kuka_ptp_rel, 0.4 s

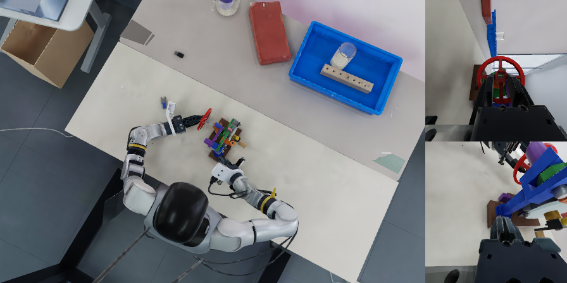R joints -57 -64 97 -24 31 4 -15, 235 -22 35, 44 71 -54, 88 -22 43, 0. L joints -20 26 9 28 -92 60 -22, 336 106 77, 67 -74 -2, -1 -4 100, 22. Camera 49 -72 1468, 16 7 -98, 40 -91 0

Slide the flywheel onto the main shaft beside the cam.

R: PTP_REL {A1 0.03, A2 0.05, A3 -0.11, A4 -0.04, A5 0.23, A6 0.27, A7 -0.30}
L: PTP_REL {A1 -0.66, A2 -0.52, A3 -1.08, A4 1.36, A5 1.26, A6 -0.56, A7 -2.41}
L: GRIP(16.3)
